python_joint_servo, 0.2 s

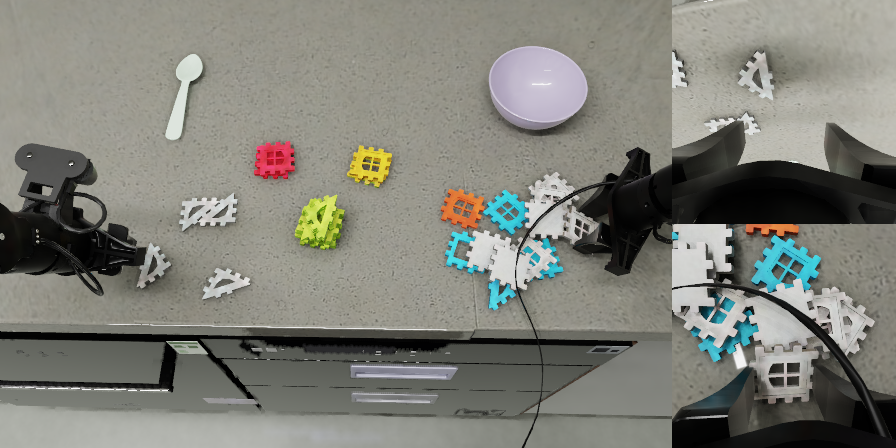R joints -16 104 -68 27 61 78, 343 -304 24, 17 34 -92, 95 -31 6, 47. L joints 3 73 -49 -7 47 17, 288 299 90, 43 -13 -89, 19 98 -5, 62. Camera 4 -5 715, 45 4 -89, 2 -100 -3
right.servo_j([-0.271, 1.819, -1.179, 0.469, 1.065, 1.359])
right.gripper.move(0.047)
left.servo_j([0.060, 1.276, -0.851, -0.129, 0.820, 0.305])
left.gripper.move(0.062)

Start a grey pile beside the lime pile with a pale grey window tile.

right.servo_j([-0.286, 1.779, -1.224, 0.447, 1.140, 1.389])
right.gripper.move(0.002)
